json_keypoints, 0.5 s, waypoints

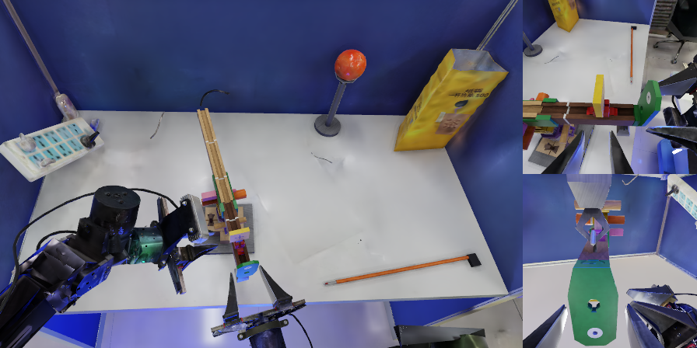R 191 -34 212, 97 23 4, -23 97 -2, 50. L 241 37 258, 25 -83 -49, -96 -27 -3, 19. Camera -2 9 853, 54 -10 -84, -6 -99 8
{"right": {"points": [74.2, -61.4, 206.8, 198.9, -67.7, 212.9, 182.6, 0.7, 211.5]}, "left": {"points": [211.3, 137.3, 316.4, 222.7, 31.9, 256.9, 260.1, 42.4, 258.2]}}

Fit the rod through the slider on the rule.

{"right": {"points": [70.4, -125.6, 244.8, 193.4, -124.4, 251.7, 180.2, -70.0, 250.9]}, "left": {"points": [211.3, 137.2, 316.7, 222.3, 31.7, 257.1, 260.6, 42.5, 258.4]}}
